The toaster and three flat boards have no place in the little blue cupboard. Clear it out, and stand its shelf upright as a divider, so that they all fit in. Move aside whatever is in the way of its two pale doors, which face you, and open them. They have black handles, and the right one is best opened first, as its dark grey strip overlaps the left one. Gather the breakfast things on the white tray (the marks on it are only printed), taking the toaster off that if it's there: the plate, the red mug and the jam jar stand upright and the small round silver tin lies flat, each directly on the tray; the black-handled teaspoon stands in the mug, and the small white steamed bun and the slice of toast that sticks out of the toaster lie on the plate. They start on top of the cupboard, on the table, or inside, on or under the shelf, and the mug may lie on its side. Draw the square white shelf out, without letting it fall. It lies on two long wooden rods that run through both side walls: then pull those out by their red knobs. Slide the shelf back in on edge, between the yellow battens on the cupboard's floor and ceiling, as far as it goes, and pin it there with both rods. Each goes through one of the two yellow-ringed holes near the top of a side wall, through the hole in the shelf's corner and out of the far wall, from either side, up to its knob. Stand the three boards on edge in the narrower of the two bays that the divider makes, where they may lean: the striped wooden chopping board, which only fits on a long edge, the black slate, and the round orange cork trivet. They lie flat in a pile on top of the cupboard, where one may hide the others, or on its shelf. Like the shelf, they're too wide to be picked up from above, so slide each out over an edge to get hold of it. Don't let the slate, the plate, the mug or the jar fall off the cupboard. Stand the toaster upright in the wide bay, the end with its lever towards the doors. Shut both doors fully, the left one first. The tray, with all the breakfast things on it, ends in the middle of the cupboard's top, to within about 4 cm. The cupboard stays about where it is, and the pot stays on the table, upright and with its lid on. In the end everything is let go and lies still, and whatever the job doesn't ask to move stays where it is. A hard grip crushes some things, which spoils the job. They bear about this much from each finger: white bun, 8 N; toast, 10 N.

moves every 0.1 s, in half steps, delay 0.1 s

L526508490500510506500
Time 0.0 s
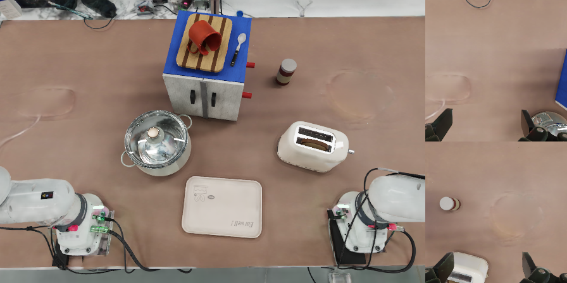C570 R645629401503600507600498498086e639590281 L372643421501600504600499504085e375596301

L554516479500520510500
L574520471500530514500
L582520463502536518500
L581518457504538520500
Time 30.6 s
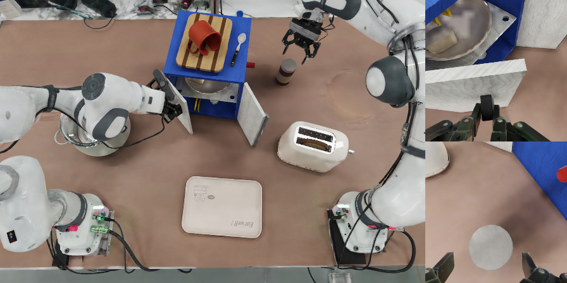C570 R587728430475590465419500559085e623627342 L466710359543587524544503410017e367592281

L426500489494558496490
L430500493494556494490
L434500501496554494490
L440500505496554494490
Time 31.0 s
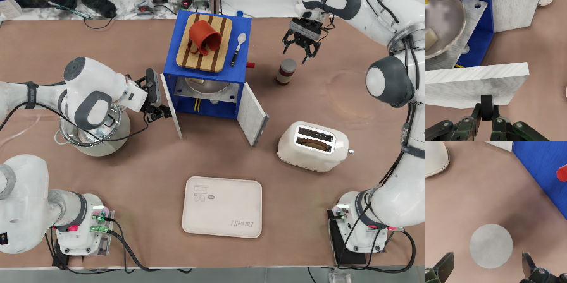C570 R587728430475590466419500559085e623627342 L456710358547588509515502401016e352595285

L446500509496556494490
L452500513496556494490
L458500516498556494490
L462500518498556494490
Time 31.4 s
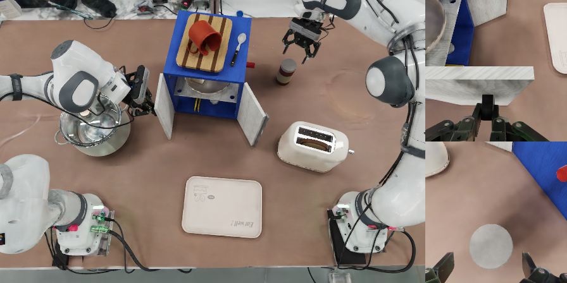C570 R587728430475590466419500559085e623627342 L447710360547588495487501401015e344599288

L466500520496556494490
L468500522496556494490
L472500524494556492490
L474500524494556494490
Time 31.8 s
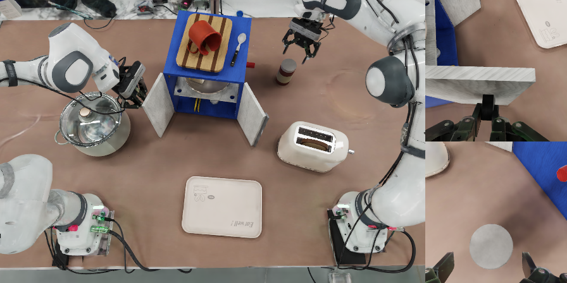C570 R587728430475590465419500559085e623627342 L440710365543588482460501408014e342601294

L476500526494558494490
L480500526494556494490
L488500516494542494490
L492500514492536494490e507518550
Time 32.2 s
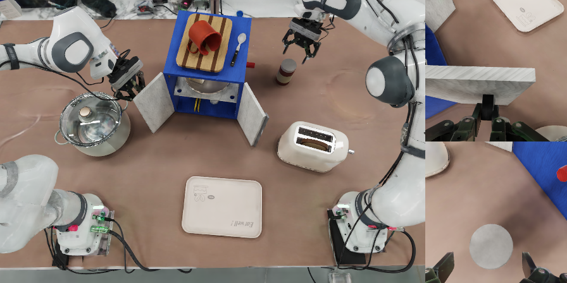C570 R587728430475590465419500559085e623627342 L435710370537588471437501422014e344603302

L494500512492532494490e505520546
L496500510492530494490
L496500508492528496490
L498500506492526496490
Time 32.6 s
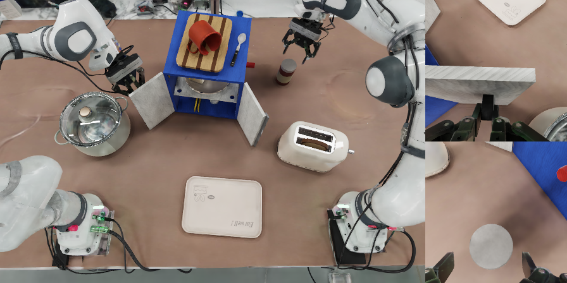C570 R587728430475590465419500559085e623627342 L434710373532588466427501432014e346604307

L500500502492522496490
L500500500492520494490
L500500500492518494490
L502500498490518494490
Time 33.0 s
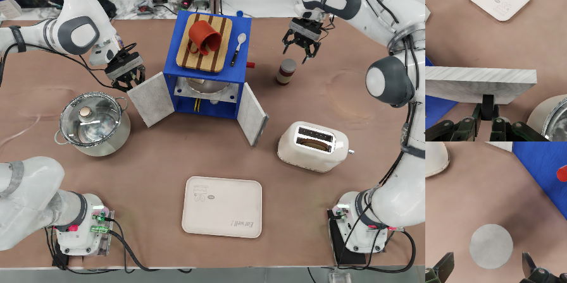C570 R587728430475590465419500559085e623627342 L433710376528589464421500438015e348605310

L502498496490516494490
L502498494488512492490
L504498490488508492490
L504498488488506492526
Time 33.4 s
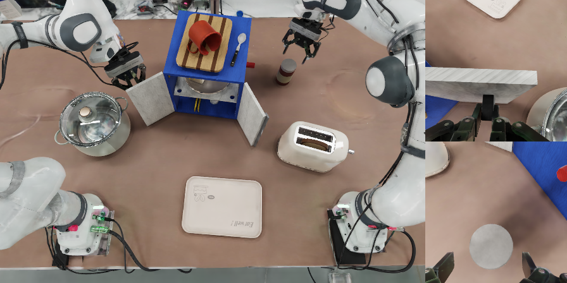C570 R587728430475590465419500559085e623627342 L432710377526589463419500442015e348606312

L504498486488506492526
L504498486488506492526
L508502484488506492517
L516508480490506490505
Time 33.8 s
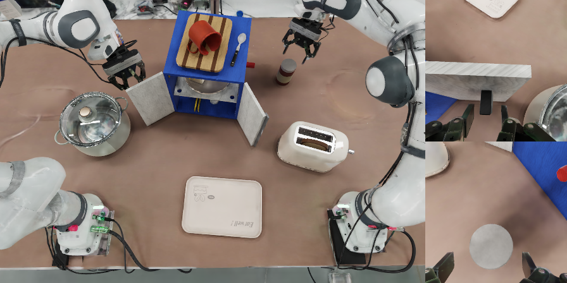C570 R587728430475590465419500559085e623627342 L430709378525589462418498442041e348606313

L522510480492504490500
L520508484494504492500
L514506490496502494500
L504504494
